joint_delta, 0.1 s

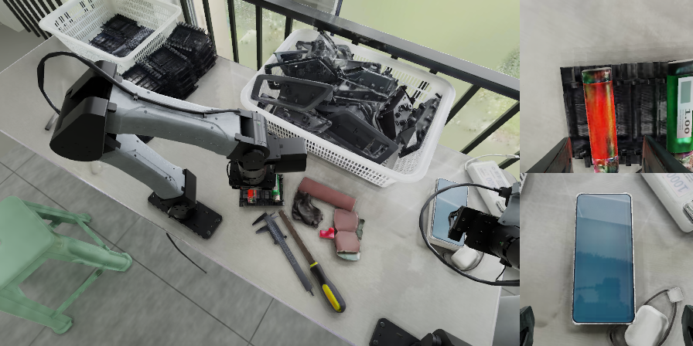R joints 4 56 41 -38 -5 -6, 270 -276 135, 60 13 -79, 21 -98 -1, 95. L joints -53 72 44 -62 -12 -83, 137 185 63, 16 13 -98, 50 -87 -3, 45. Camera -114 2 695, 39 26 -88, 54 -84 -1

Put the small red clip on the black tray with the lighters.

R500500500500500500501 L472519582470518614501
